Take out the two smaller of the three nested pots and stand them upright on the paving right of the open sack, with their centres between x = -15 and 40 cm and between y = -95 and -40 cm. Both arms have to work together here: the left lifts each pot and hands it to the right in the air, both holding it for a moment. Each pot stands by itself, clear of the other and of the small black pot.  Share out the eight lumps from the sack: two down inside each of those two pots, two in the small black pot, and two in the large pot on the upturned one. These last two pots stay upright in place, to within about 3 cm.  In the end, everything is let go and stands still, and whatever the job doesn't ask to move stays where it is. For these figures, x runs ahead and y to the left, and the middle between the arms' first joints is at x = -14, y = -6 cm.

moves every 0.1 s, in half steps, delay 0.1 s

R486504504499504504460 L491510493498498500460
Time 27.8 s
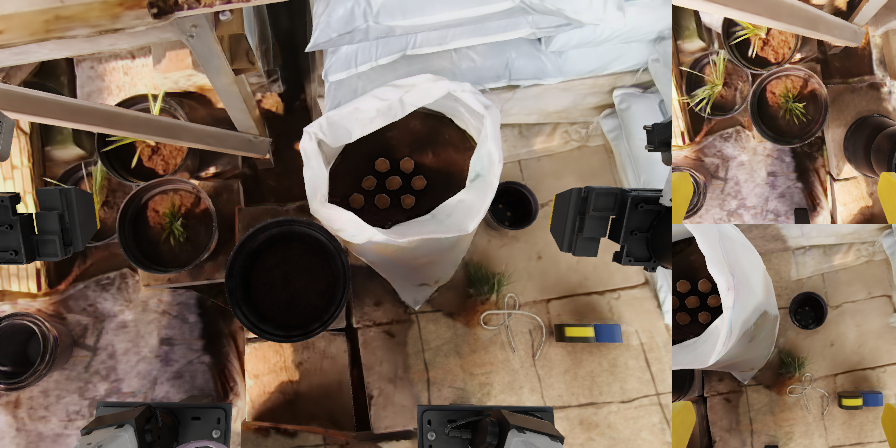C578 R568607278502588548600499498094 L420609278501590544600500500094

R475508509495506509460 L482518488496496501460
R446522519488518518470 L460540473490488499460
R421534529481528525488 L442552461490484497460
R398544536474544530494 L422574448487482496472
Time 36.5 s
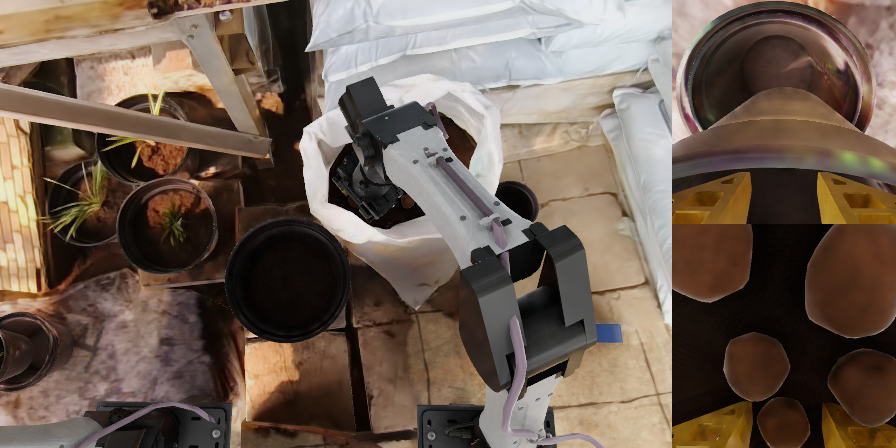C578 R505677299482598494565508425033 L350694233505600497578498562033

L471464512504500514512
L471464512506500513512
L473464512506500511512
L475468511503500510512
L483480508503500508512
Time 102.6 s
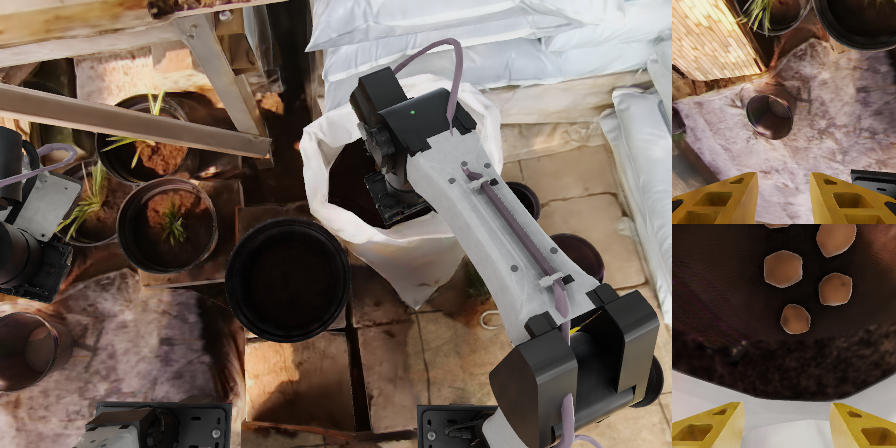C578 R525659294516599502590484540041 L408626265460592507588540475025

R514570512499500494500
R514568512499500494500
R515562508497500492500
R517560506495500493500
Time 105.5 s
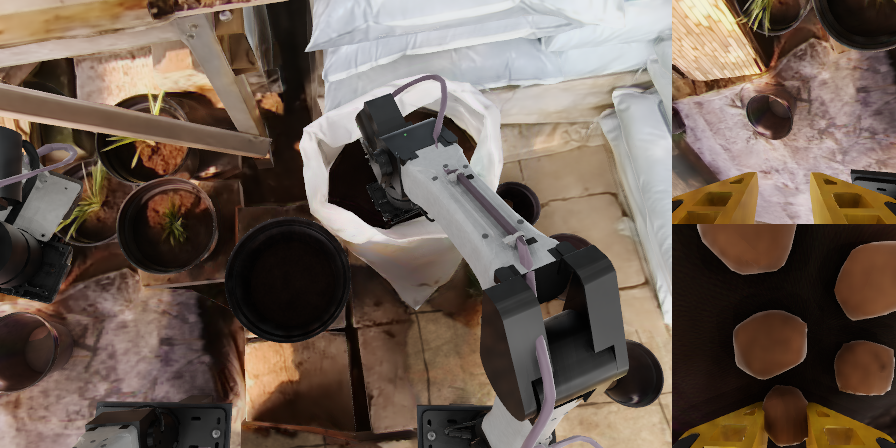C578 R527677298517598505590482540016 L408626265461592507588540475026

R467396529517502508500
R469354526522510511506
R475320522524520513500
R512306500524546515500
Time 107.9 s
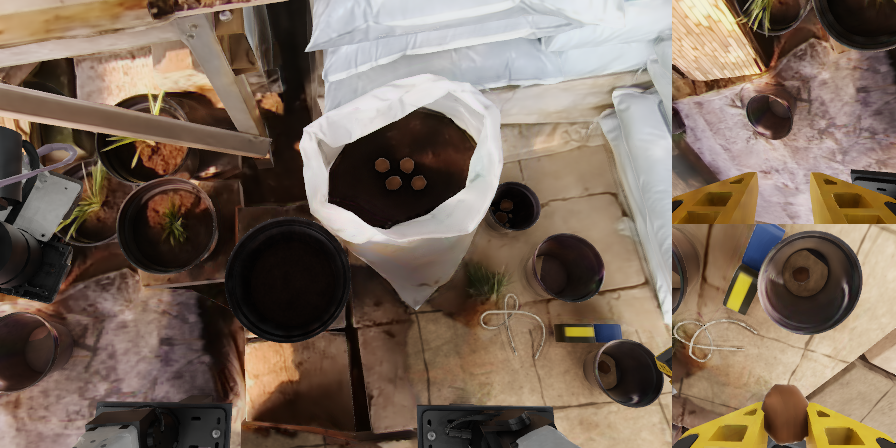C578 R618666229496600494547497412016 L408626265461592507588540475026

R500638472502504518500
R491626491505500509500
R496610501506500503500
R501582506506500499500
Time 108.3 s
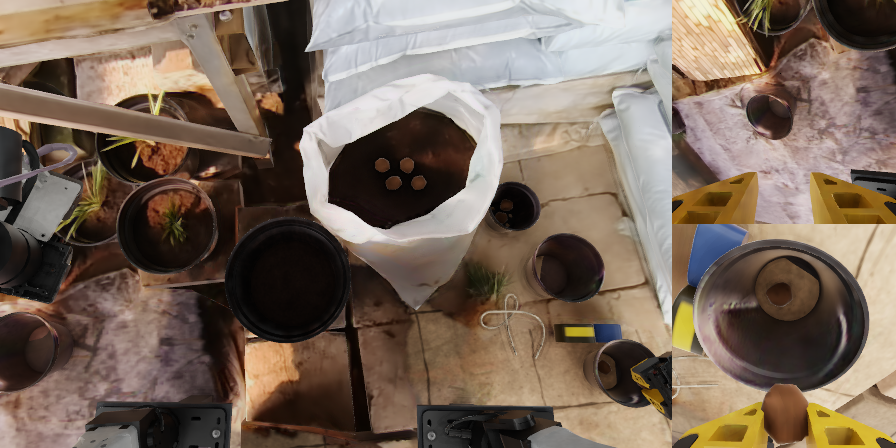C578 R621688226493600495545499411016 L408626265461592507588540475026

R499568506506500499500
R495558505
R490554503504500501500
R497546506506500499500
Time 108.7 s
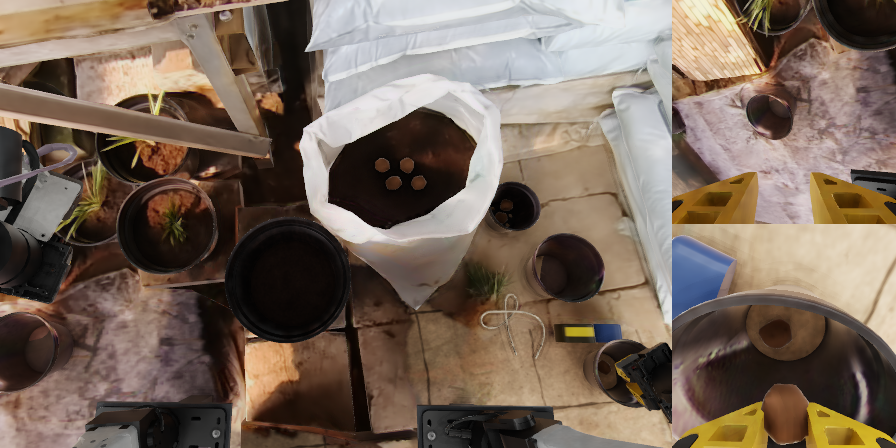C578 R623699226497600496545498411016 L408626265461592507588540475026

R503540508506500497500
R501524506
R492510503
R488502502
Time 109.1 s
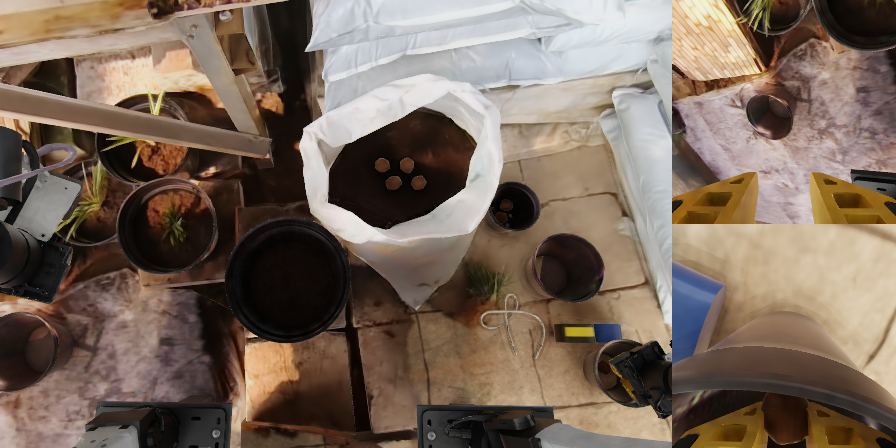C578 R624704227499600497546498411016 L408626265461592507588540475026

R490502503
R490502503
R492500503
R492500503
R496500503
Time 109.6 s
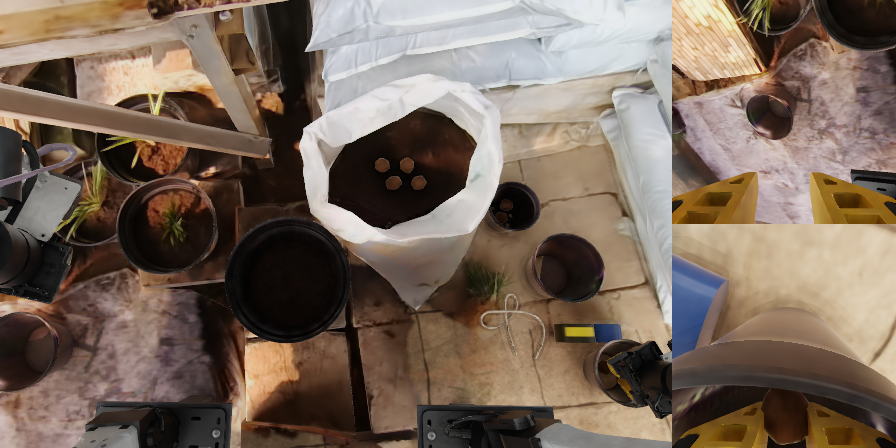C578 R624704227498600498546499411016 L408626265461592507588540475026

hold
hold
hold
hold
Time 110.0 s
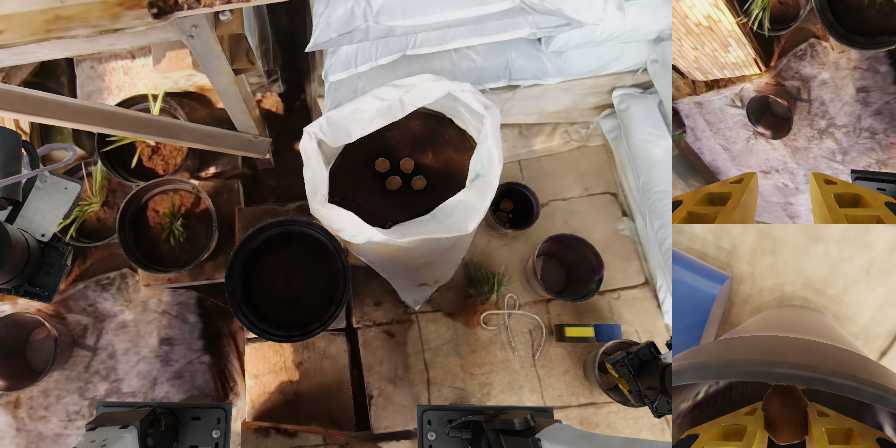C578 R623705227498600499545500411016 L408626265461592507588540475026

R508486501501500496514
R514472502501500494513
R525436507504500487507
R540400513506500481500
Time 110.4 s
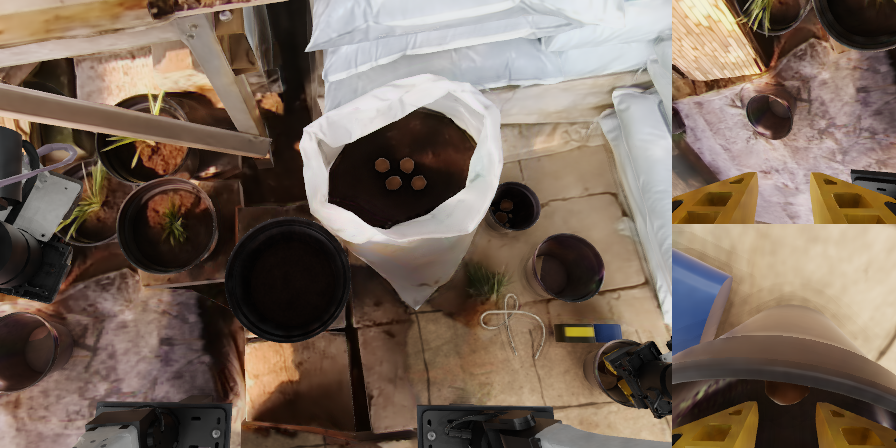C578 R623703227497600499545500411028 L408626265461592507588540475026

R542378513506500481510
R540376513504500483510
R509384521504500487505
R482392531503498492500
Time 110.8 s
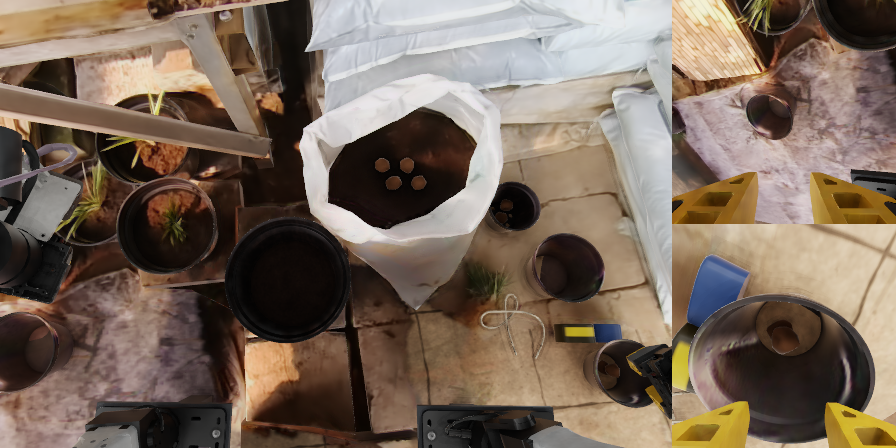C578 R624685227501600500546500411037 L408626265461592507588540475026

R447392555507498489500
R430390580510498485500
R409392593512502484500
R389402591513506490500
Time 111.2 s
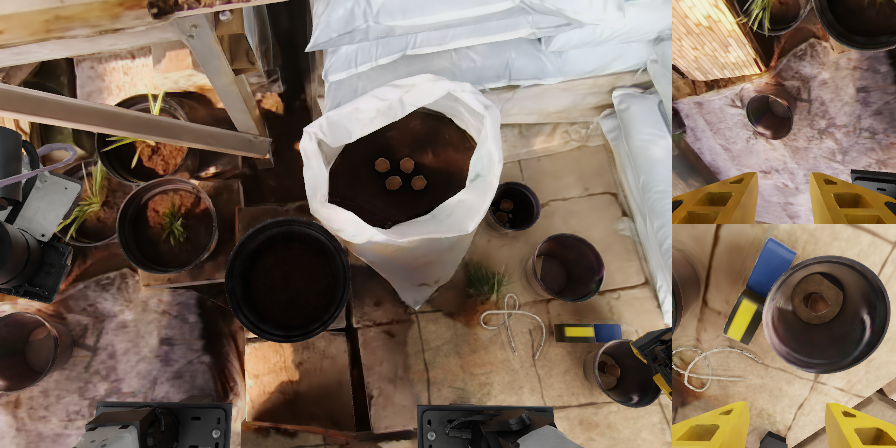C578 R612668238505600503552500415037 L408626265461592507588540475026

R381412588511510494500
R378412587512512496500
R383406588514514496500
R387396592515516494500
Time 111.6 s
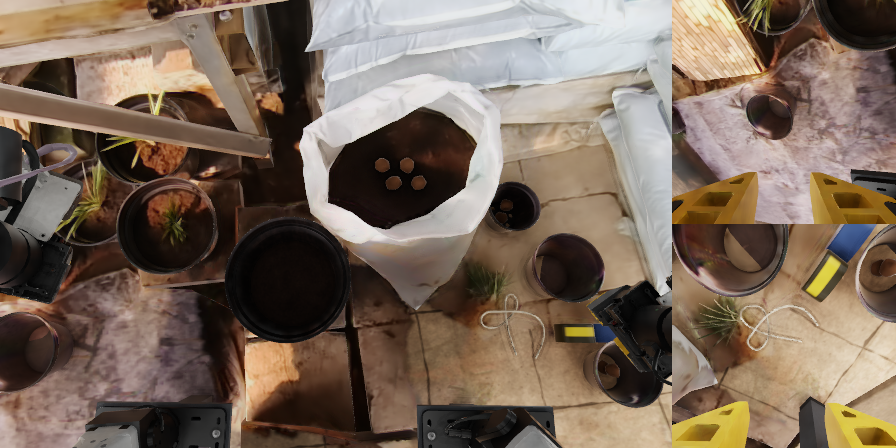C578 R592657250504600504557501418037 L408626265461592507588540475026

R387394590515518494500
R385398588513518494500
R384410584511520492500
R384426582507520493500
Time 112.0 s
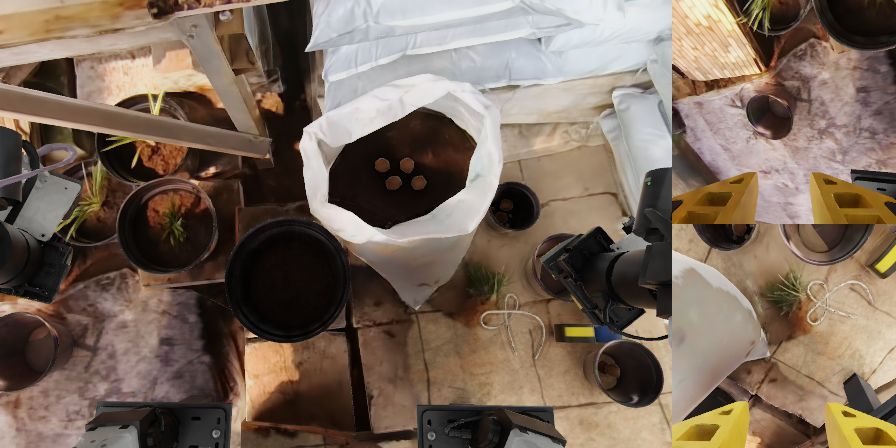C578 R567640267504599511561506421037 L408626265461592507588540475026

R382446582505518491500
R384458584507518491500
R385476588509516491500
R385486592511514490500
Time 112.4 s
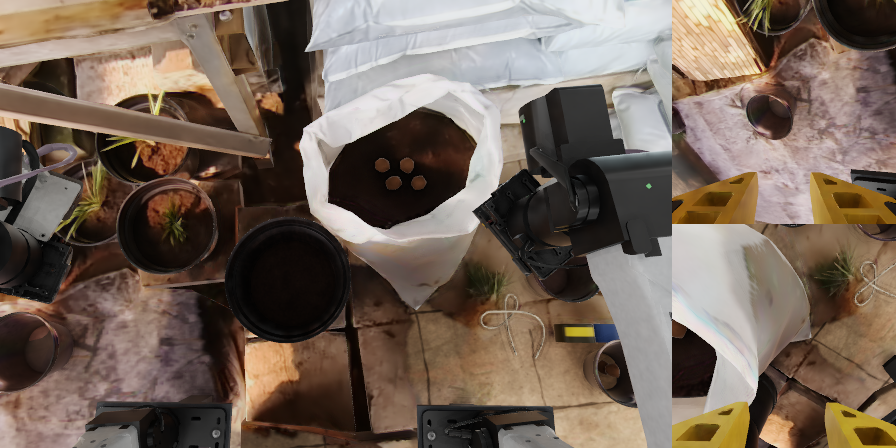C578 R547634279505599511562505422037 L408626265461592507588540475026

R384494596513510490500
R384496602517508492500
R408512583513508490500
R432524563511508489500
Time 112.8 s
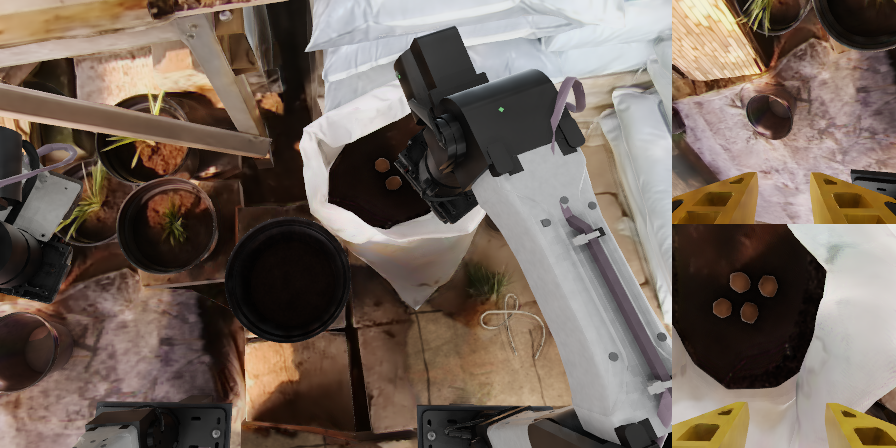C578 R524636295507599515563507423037 L408626265461592507588540475026

R472560530502508486500
R497588510496506484500
R514610500494506487500
R515622504496506488500
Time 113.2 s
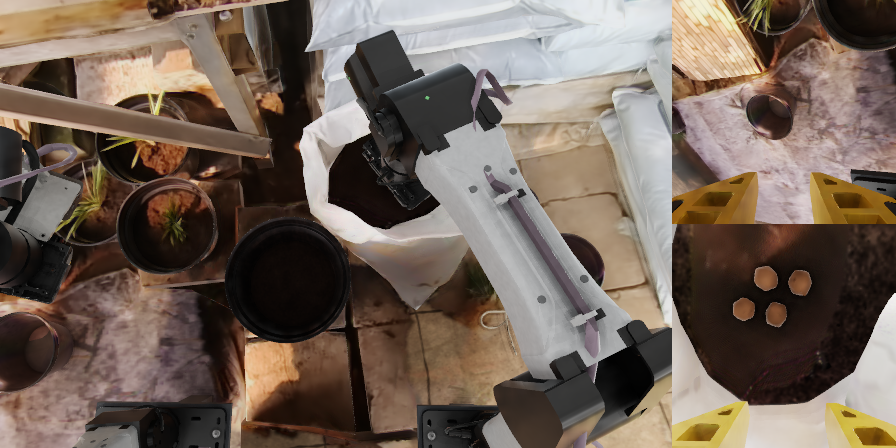C578 R520646299510598515562505422037 L408626265461592507588540475026

R508604515503504492500
R505582522505504493500
R509564523505504495500
R513558520503504494500
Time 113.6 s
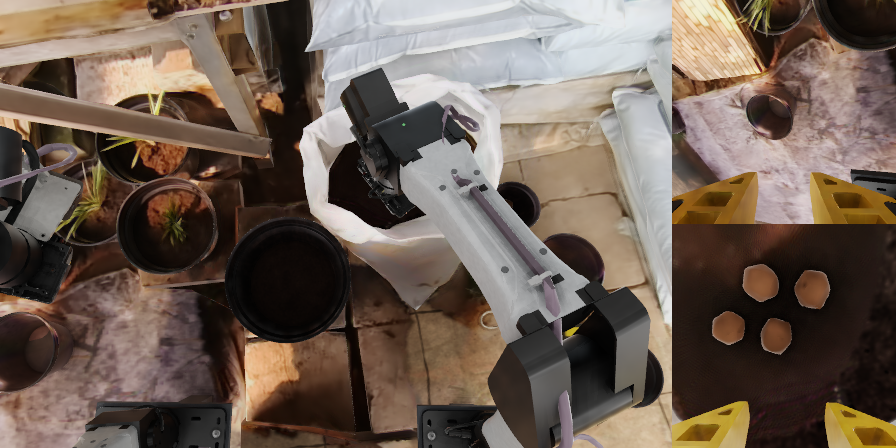C578 R519664302510598517562508422037 L408626265461592507588540475026

R516552514501504494500
R514548512501502494500
R515544510501502492500
R515544510499500492500
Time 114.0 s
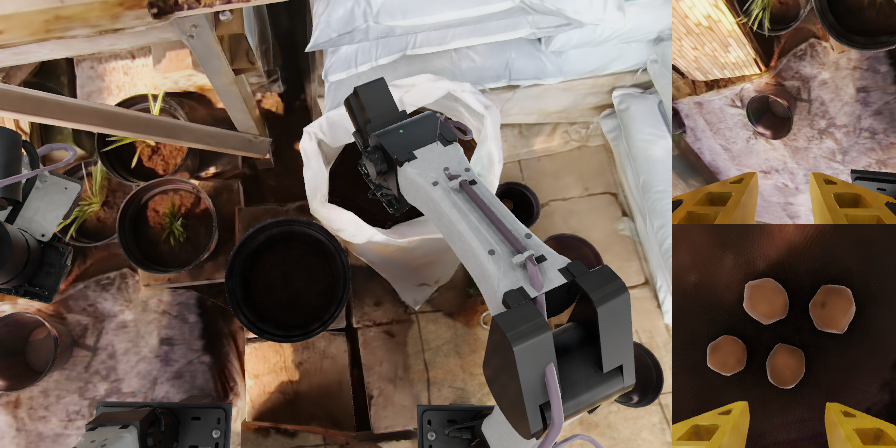C578 R519671305509598519561510421037 L408626265461592507588540475026

R515542508499500492500
R513538508501500492500
R509526509501500494500
R507516509503500494500
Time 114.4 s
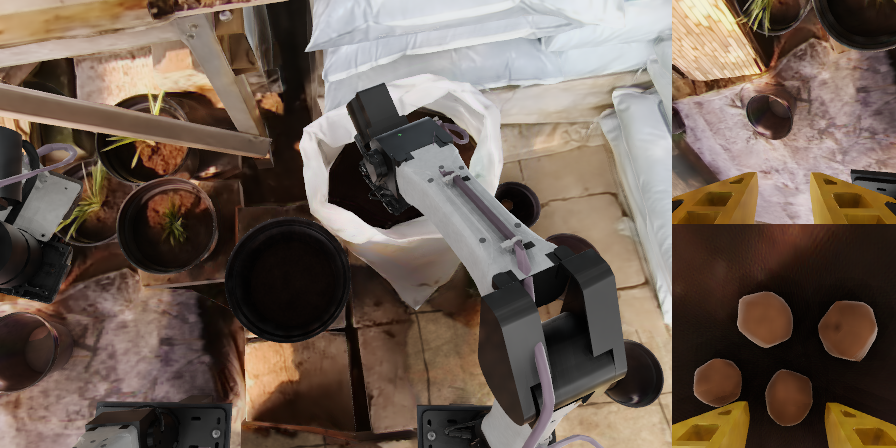C578 R520676306509598519561510421037 L408626265461592507588540475026

R509510507501500494500
R510508503501502494500
R510508501501502494500
R510508501501502494500
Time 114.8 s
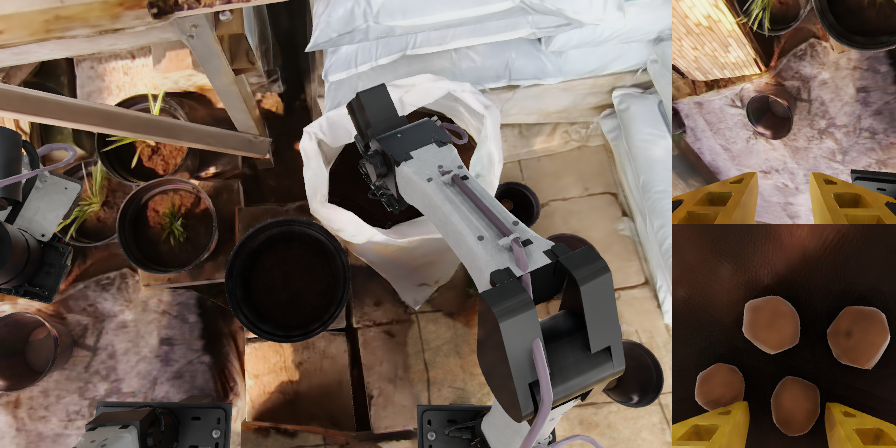C578 R520676307509598520561511422037 L408626265461592507588540475026

R510508501501502494500
R508506503499502494495
R506504501499502494495
R504502501
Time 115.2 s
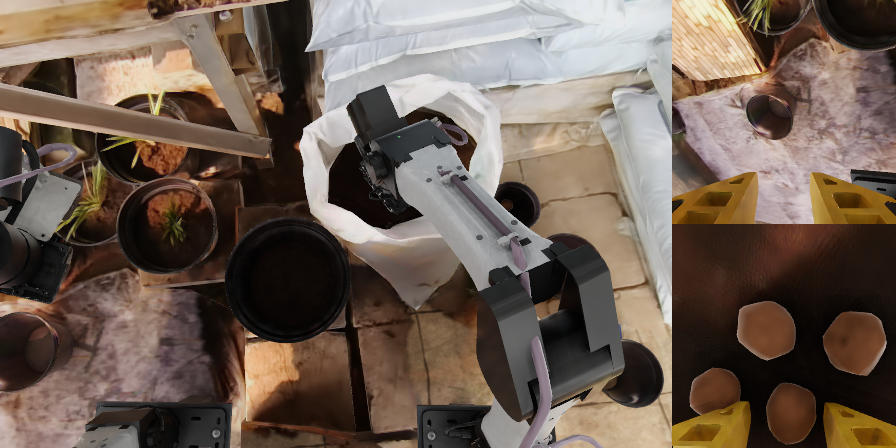C578 R521677307511597520561509421033 L408626265461592507588540475026

hold
R498496502
R498496502
R497496504
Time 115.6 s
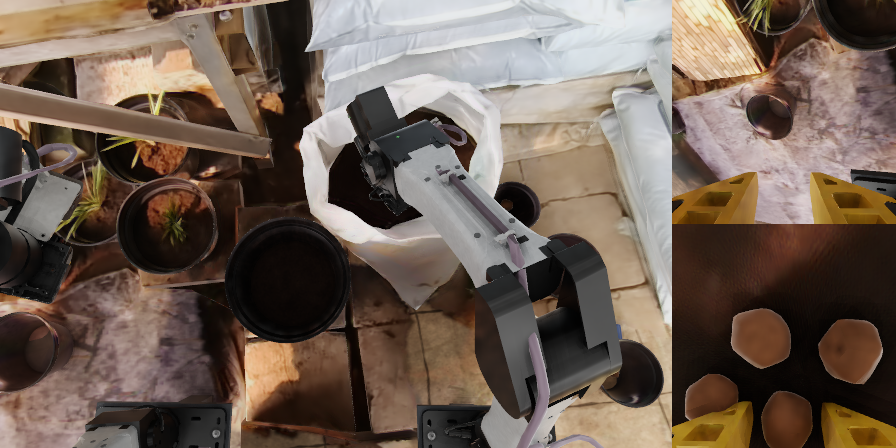C578 R521677307512597520561509421033 L408626265461592507588540475026

R497496504
R497496504
R496496503
R496498503
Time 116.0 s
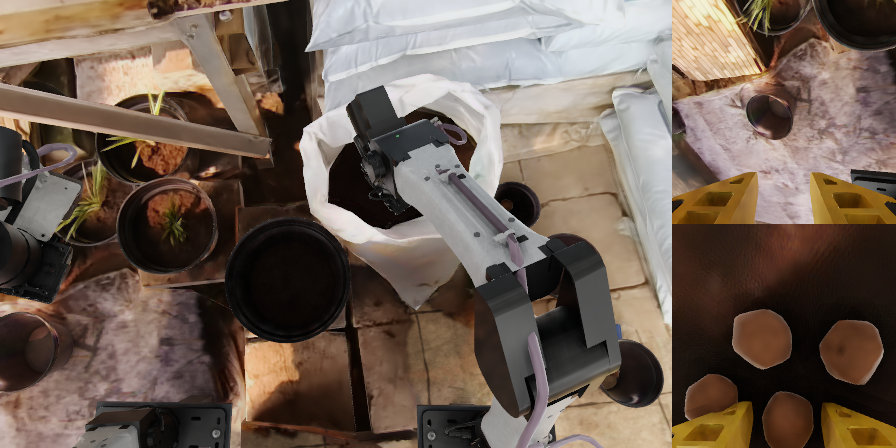C578 R521677307512597520561509421033 L408626265461592507588540475026

hold
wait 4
R498498500500500502478
R498496500500500502478
R496484503502498502490
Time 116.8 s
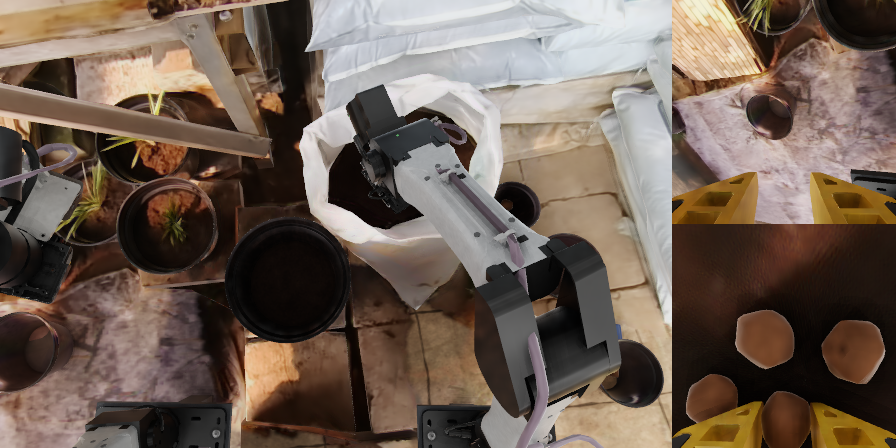C578 R521677307512597520561509421018 L408626265461592507588540475026

R493472505504498503500
R485434508509500505500
R477400511513500508500
R471354512520500512506
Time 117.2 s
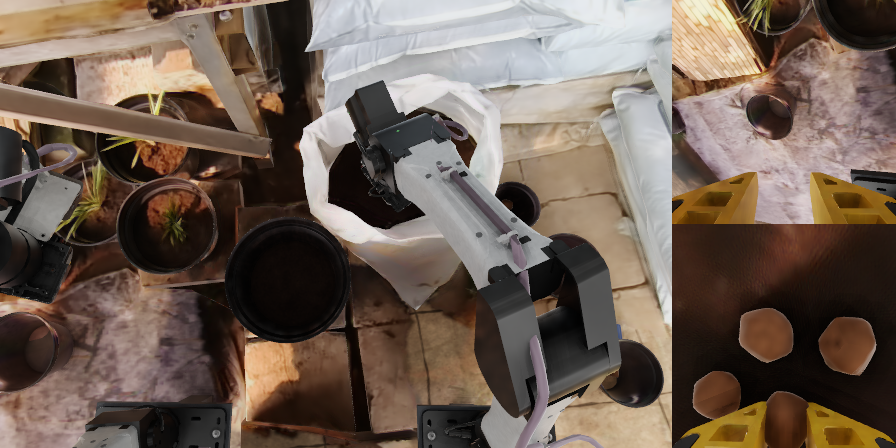C578 R521673307513597519560507421015 L408626265461592507588540475026

R465316509524500513500
R491308491522506511500
R519320477515512510500
R569348459507524509500
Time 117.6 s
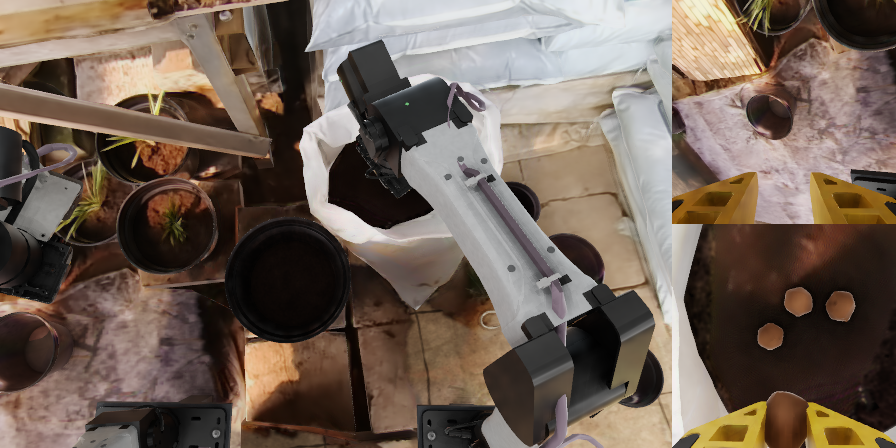C578 R519647305511597522559512420015 L408626265461592507588540475026

R599366453503534510500
R628378443506542511500
R631382438510542515500
R632410428508542515500
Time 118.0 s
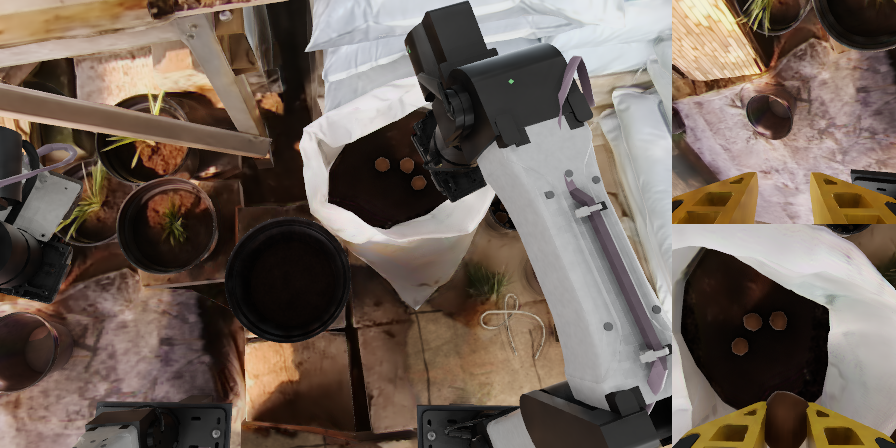C578 R539629296513598517541510409015 L408626265461592507588540475026

R633436426506542513500
R632492432492542513500
R627542437478538513500
R610588431470532516500
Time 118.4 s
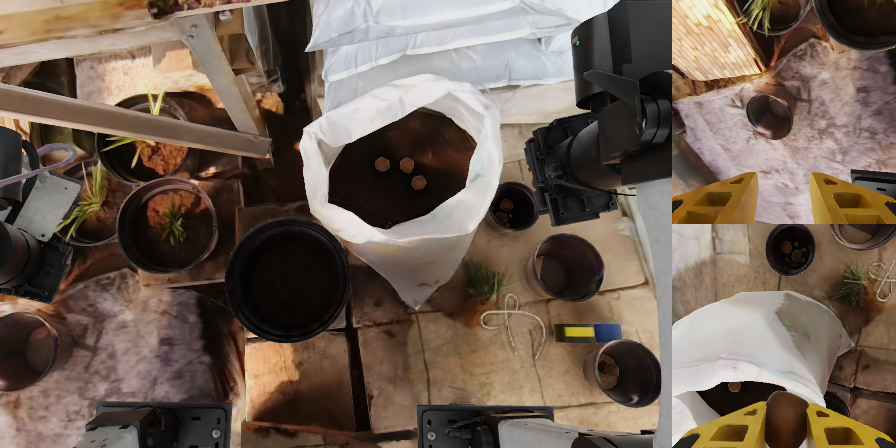C578 R564624287513599511512510401015 L408626265461592507588540475026

R595610423468526518500
R588616436478524519500
R589610454492522517500
R590610466498522514500
